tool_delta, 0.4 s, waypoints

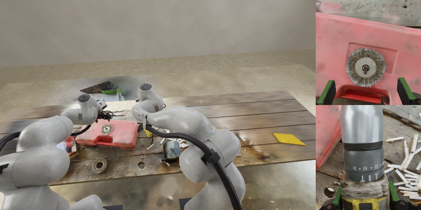R -86 819 592, -4 100 7, 86 0 50, 58. L -445 878 619, -4 98 21, 99 1 12, 86. Camera 1083, -1 74 67, 100 1 0

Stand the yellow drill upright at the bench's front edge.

R500500500500500500460 L496499490498500501500
